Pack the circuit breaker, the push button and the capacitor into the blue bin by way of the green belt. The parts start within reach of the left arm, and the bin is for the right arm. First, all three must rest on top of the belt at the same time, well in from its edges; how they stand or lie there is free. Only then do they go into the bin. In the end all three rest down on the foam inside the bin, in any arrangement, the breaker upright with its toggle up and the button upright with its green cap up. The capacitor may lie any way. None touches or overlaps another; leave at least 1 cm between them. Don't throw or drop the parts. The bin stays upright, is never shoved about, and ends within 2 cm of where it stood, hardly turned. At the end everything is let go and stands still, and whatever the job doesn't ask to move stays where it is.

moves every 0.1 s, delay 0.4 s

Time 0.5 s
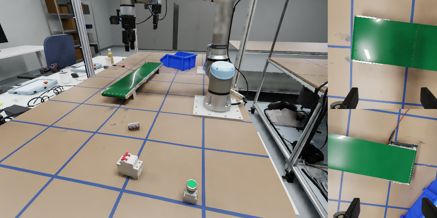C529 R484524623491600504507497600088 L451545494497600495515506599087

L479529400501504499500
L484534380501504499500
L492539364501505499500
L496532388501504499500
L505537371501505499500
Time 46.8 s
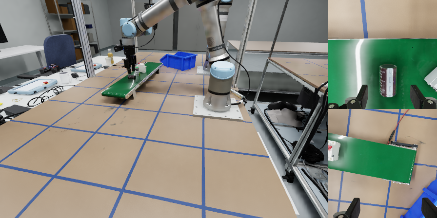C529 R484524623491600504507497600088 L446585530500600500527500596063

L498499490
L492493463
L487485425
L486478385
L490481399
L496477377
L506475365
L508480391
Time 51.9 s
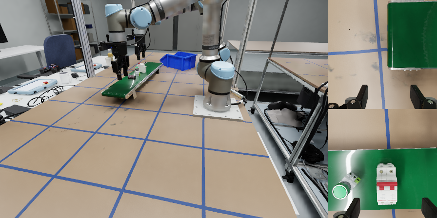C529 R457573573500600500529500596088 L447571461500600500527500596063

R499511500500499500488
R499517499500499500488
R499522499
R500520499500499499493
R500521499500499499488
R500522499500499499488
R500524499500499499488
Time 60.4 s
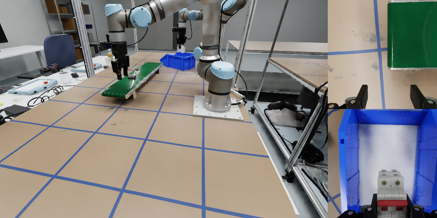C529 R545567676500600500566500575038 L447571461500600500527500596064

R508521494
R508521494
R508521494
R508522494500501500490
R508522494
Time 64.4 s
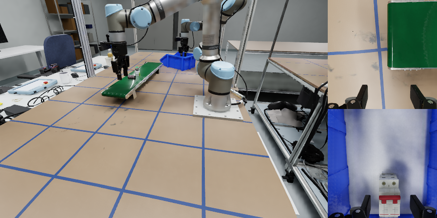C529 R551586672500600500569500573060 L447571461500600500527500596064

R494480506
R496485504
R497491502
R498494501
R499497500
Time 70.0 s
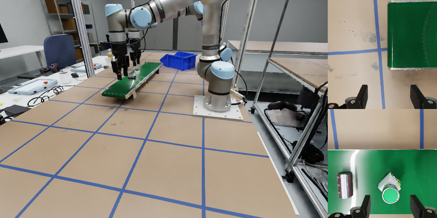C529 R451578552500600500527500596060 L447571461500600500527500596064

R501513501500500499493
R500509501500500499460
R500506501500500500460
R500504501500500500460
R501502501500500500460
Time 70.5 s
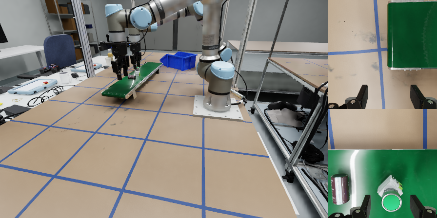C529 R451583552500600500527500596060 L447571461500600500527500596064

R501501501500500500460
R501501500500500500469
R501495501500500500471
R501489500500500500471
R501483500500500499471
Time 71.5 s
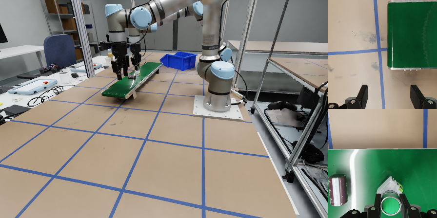C529 R452583552500600500527500596030 L447571461500600500527500596064

R500493500
R500495500
R500496500
R500497500
R500498500
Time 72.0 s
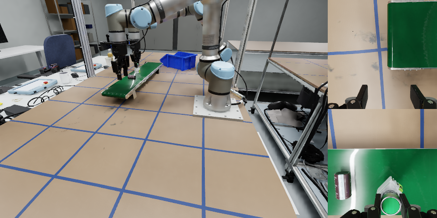C529 R451578552501600500527499596030 L447571461500600500527500596064

hold
hold
hold
hold
R499499508
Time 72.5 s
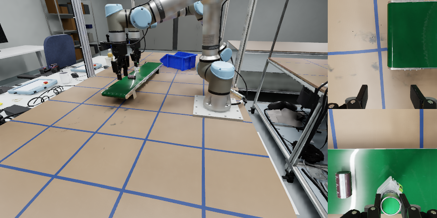C529 R451577552501600500527500596030 L447571461500600500527500596064

R497494528500501500490
R496486560500503500490
R498478599500506500490
R505470636500509500490
R506475616500508500490
R518471638500509500490
R517479603500507500490
R532476629500509500490
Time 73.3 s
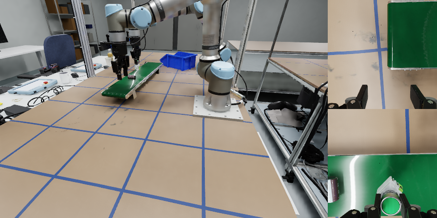C529 R451574565501600500529500596030 L447571461500600500527500596064

R527482598500507500490
R547479625500509500490
R539485595500507500490
R561483619500510500490
R550488590500508500490
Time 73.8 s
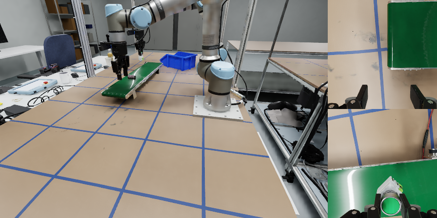C529 R455566602501600500537500593030 L447571461500600500527500596064

R574488609500510500490
R559492582500508500490
R583493595500510500490
R603497598500512500490
R587499578500510500490
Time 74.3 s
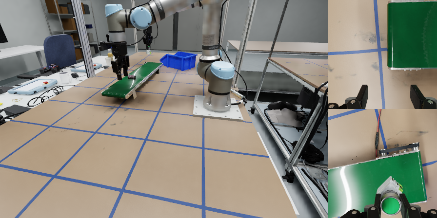C529 R469560635500600500545500589030 L447571461500600500527500596064

R602504576500511500490
R608509566500512500490
R615514559500513500490
R591513541500510500490
R586517531500510500490
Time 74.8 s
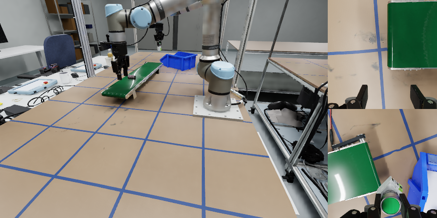C529 R494558664500600500555500584030 L447571461500600500527500596064

R575518521500509500490
R566518516500508499490
R552515510500506499490
R535511506500504499490
R521508503
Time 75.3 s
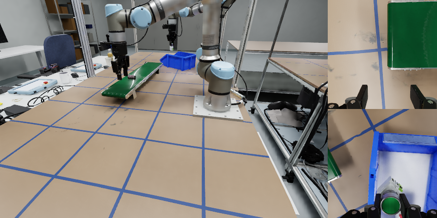C529 R524560680500600500564500577030 L447571461500600500527500596064

R511505501
R506503500
R503502500
R502502500
hold
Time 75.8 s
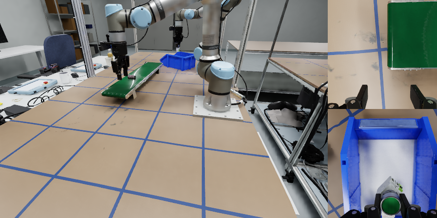C529 R538564683500600500568499573030 L447571461500600500527500596064

hold
hold
hold
hold
R499506500
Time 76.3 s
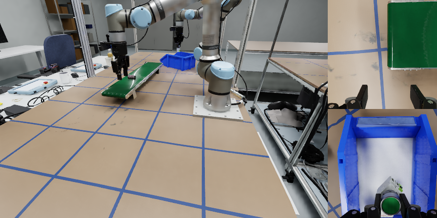C529 R539565683501600500569499573030 L447571461500600500527500596064

R499512500
R499517500
R499521500
R499523500
R499524500
R500522500
R500522500
R500522500
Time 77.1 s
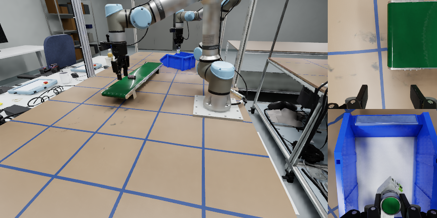C529 R539569683501600500569499573030 L447571461500600500527500596064

R500523500
R500524500
R499524500
R499525500
R499523500
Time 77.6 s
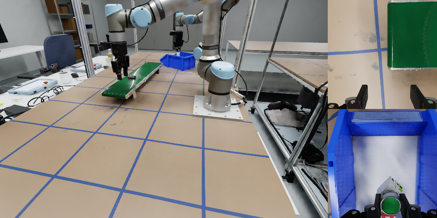C529 R539575683501600500569499573030 L447571461500600500527500596064

R500523500
R500523500
R500523500
R500524500
R500524500
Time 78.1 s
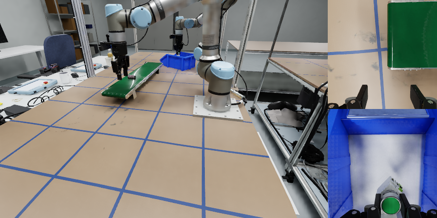C529 R539583683501600500569499573030 L447571461500600500527500596064

R499524500
R499522500
R499519500
R499515499
R500510500
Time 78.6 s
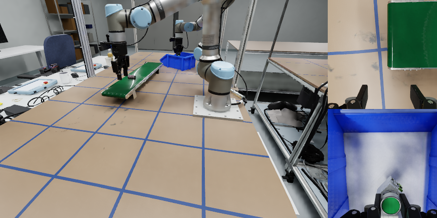C529 R539590683501600500569499573030 L447571461500600500527500596064

R500507500
R500504500500500501531
R500502500500500501531
R500500500500500501531
R499498500500500500531
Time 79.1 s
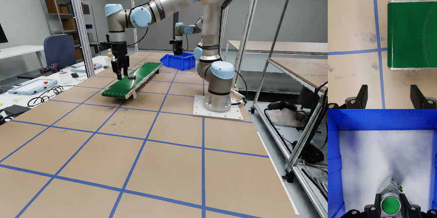C529 R539595683501600500569499573030 L447571461500600500527500596064

R499492500500500500531
R499486500500500500515
R499480500
R499477500
R499475500
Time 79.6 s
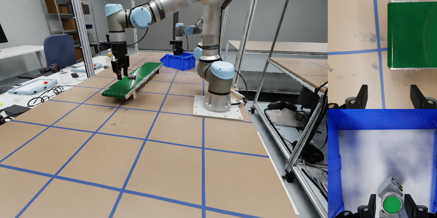C529 R539596683500600500569500573052 L447571461500600500527500596064

R500474500
R500479500
R500479500
R500478500
R499477501
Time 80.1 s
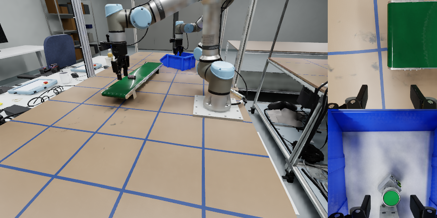C529 R539590683500600500569500573061 L447571461500600500527500596064

R499475501
R499474501
R500474500
R500479500
R500485500
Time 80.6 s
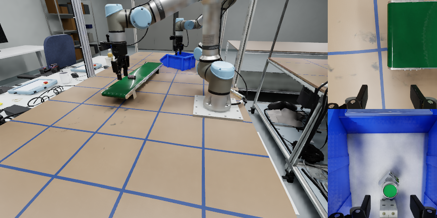C529 R539584683500600500569500573061 L447571461500600500527500596064

R500490500
R500494500
R500496500
R499498500
hold
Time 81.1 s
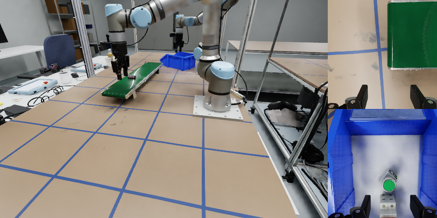C529 R539578683500600500569500573061 L447571461500600500527500596064

hold
hold
hold
hold
R497499500
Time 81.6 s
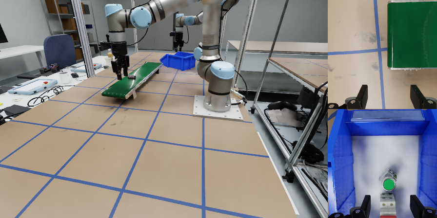C529 R539577683500600500569500573061 L447571461500600500527500596064

R487495500500499500500
R470488499500497500500
R449481495500495500500
R427475489500493500500
R404472478500491500500
R382471463500489500500
R404478466500491500500
R391481448500490499500
R380485426500489499500
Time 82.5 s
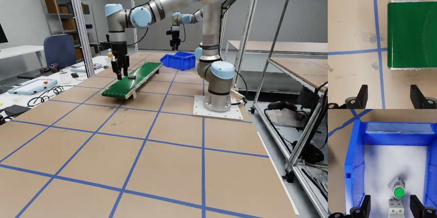C529 R528573682500600500566500575061 L447571461500600500527500596064

R403490436500491499500
R390494410500490500500
R420497429500493500500
R407501399500491500500
R432502419500493500500
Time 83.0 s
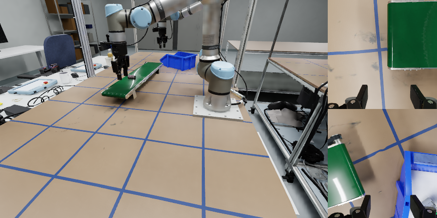C529 R491565667500600500557500582061 L447571461500600500527500596064

R420507385500491500500
R441507408500493500500
R434513373500491500500
R452511400500493500500
R450518365500492500500
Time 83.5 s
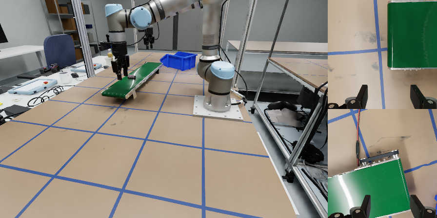C529 R467565645500600500550500587061 L447571461500600500527500596064

R465515394500494499500
R466522362500492499500
R477517393500494499500
R482524365500492500500
R490519397500494500500
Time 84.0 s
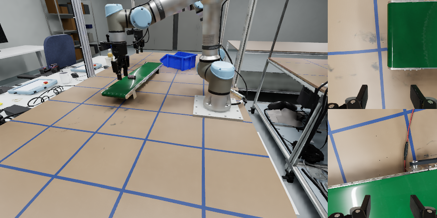C529 R447569608500600500542500591061 L447571461500600500527500596064

R496524375500493500500
R505527365500493500500
R506523390500494500500
R512524390500494500500
R515522403500495500500
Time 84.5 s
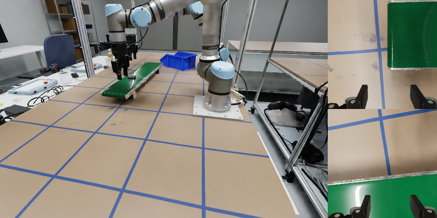C529 R440574575500600500536500593061 L447571461500600500527500596064

R515518422500496500500
R512513446
R508508468
R504504483
R502502492
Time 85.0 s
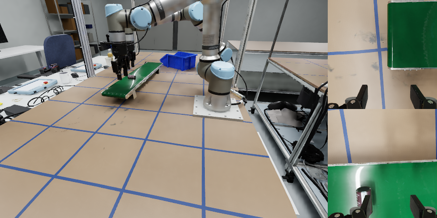C529 R443582538500600500530500595061 L447571461500600500527500596064

R501501497
hold
hold
hold
hold
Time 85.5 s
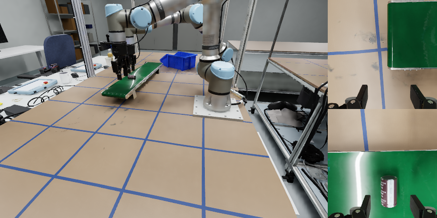C529 R444584530500600500528500596061 L447571461500600500527500596064

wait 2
R500506501
R500512501500499500500
R500517500
R500521500500498500500
R500523500
R500523500500497500500
R500521500
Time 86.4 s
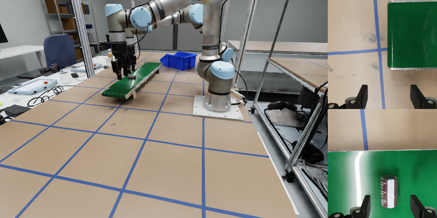C529 R445585530500600500528500596061 L447571461500600500527500596064

R500518499
R500515499500499500493
R500513499500499500493
R500509499500499500460
R500507499500500500460
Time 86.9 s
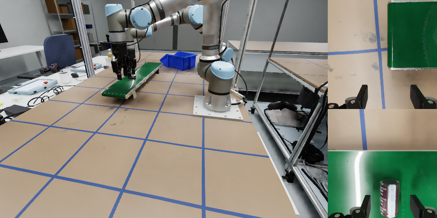C529 R445591530500600500526500597061 L447571461500600500527500596064

R500504499500500500460
R500503499500500500460
R500502499500500500460
R500501499500500500469
R500495500500500500470
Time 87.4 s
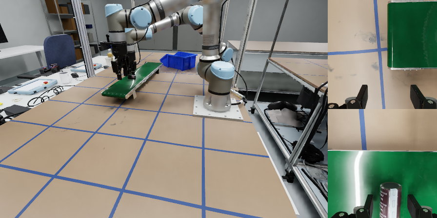C529 R445594530500600500525500597050 L447571461500600500527500596064

R500489500500500500470
R500483500500500500470
R500477499
R500473499
R500477499
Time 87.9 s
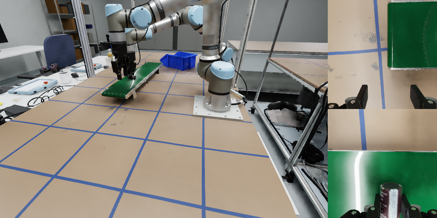C529 R445594530500600500525500597031 L447571461500600500527500596064

R500483499
R500488499
R500492499
R500494500
R500497500
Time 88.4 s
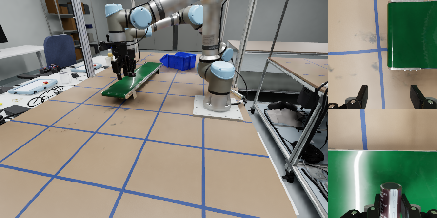C529 R445590530501600500525499597031 L447571461500600500527500596064

hold
hold
hold
R500502500
R500502500
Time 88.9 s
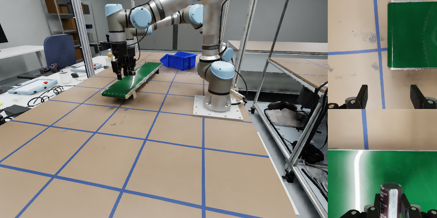C529 R445587530500600500525500597031 L447571461500600500527500596064

R500502500
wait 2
R498500507
R493496526500501500490
R486491555500503500490
R479482592500505500490
R477475630500508500490
R482478611500507500490
R488475637500508500490
R494481603500506500490
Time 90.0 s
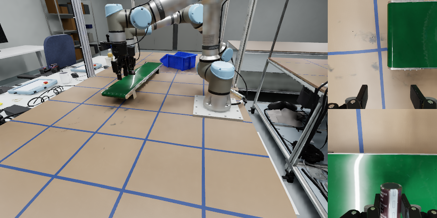C529 R443586538501600500526500596031 L447571461500600500527500596064

R502477633500508500490
R504482603500506500490
R516478636500509500490
R515483606500507500490
R531480638500509500490
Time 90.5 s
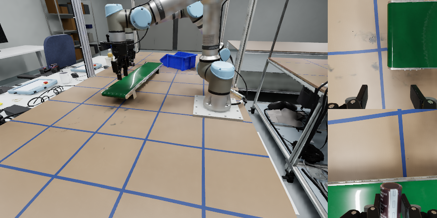C529 R438580571501600500533499594031 L447571461500600500527500596064

R527485606500507500490
R546483635500509500490
R539487603500507501490
R560487627500510501490
R549490596500508501490
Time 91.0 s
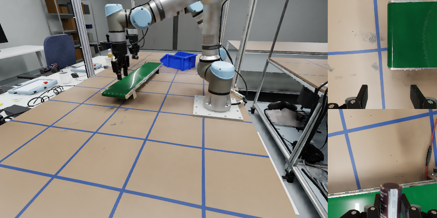C529 R442575608501600500540499592031 L447571461500600500527500596064

R572490615500510500490
R558493586500508500490
R581494601500510500490
R600497605500511500490
R585498584500509501490
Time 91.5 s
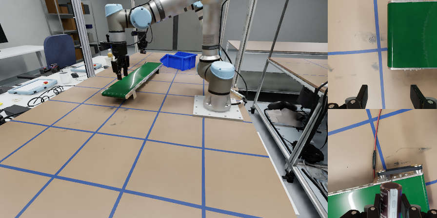C529 R456571643501600500548499588031 L447571461500600500527500596064

R599502583500510501490
R605505574500511501490
R584505556500509500490
R589508549500509500490
R587510540500509500490
